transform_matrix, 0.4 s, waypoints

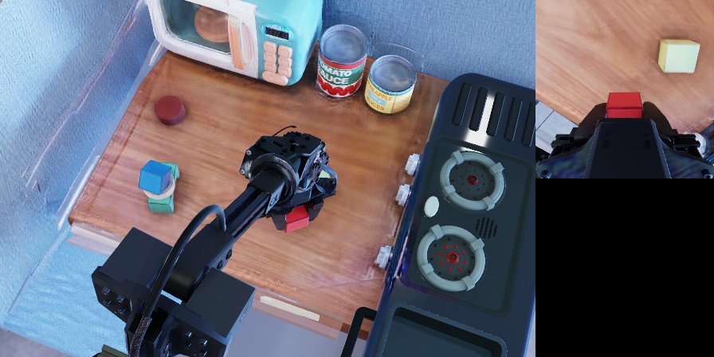R 307 -25 63, -2 1 -100, 66 -75 -2, 31. Camera -12 -122 846, 40 17 -90, 38 -92 0
matrix: 0.748 0.664 -0.021 0.307 0.664 -0.748 0.008 -0.025 -0.011 -0.020 -1.000 0.063; gripper: 0.031

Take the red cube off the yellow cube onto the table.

matrix: 0.752 0.659 -0.014 0.299 0.660 -0.752 0.008 -0.021 -0.006 -0.015 -1.000 0.044; gripper: 0.016
